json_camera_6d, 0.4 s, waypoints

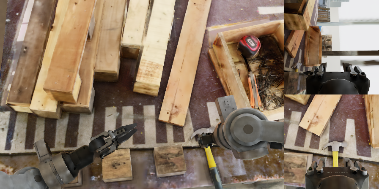R 201 139 928, -5 22 98, 98 -18 9, 46. L -23 88 792, 86 -47 20, 0 -39 -92, 47. Camera 979, 0 -39 -92
{"right": {"position": [0.201, 0.139, 0.928], "rotation": [-0.198, -0.959, 0.203, 0.979, -0.184, 0.089], "gripper": 0.046}, "left": {"position": [-0.023, 0.088, 0.792], "rotation": [-0.511, -0.792, 0.333, 0.002, -0.389, -0.921], "gripper": 0.047}}

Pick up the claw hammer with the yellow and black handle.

{"right": {"position": [0.206, 0.141, 0.929], "rotation": [-0.189, -0.959, 0.213, 0.981, -0.176, 0.077], "gripper": 0.046}, "left": {"position": [-0.023, 0.088, 0.792], "rotation": [-0.511, -0.792, 0.333, 0.002, -0.389, -0.921], "gripper": 0.046}}
